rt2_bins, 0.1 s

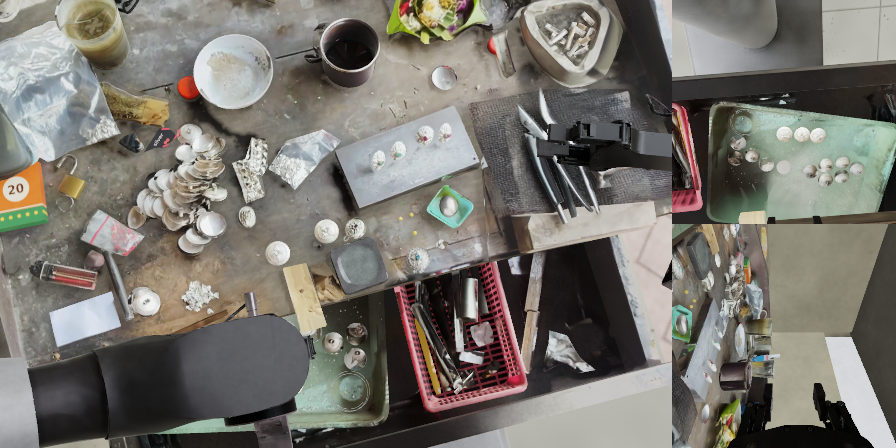R 403 -258 287, 36 93 0, 0 0 100, 40. L 278 89 193, 11 -1 -99, 6 100 -1, 36. Camera 179 44 1116, 23 -6 -97, -26 -96 0

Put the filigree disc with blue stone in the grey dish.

0 128 128 128 128 128 128 110 131 118 128 129 130 122 127
